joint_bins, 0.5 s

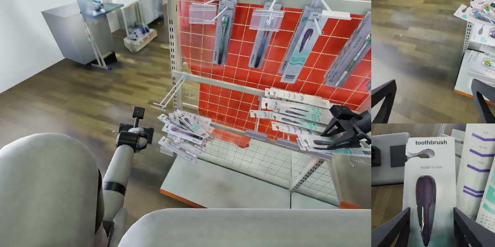R joints 1 80 3 -94 20 -12 -83, 439 -403 831, 1 54 -84, 100 -8 -4, 46. L joints 5 14 -1 -98 0 41 0, 598 272 695, 75 12 -66, -3 -98 -21, 89. Torso joints 707. Base. Camera 62 60 1305, 69 0 -72, 1 -100 0

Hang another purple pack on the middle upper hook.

139 166 131 113 161 127 142 116 128 128 128 128 128 128 128 253 128 128 128 128
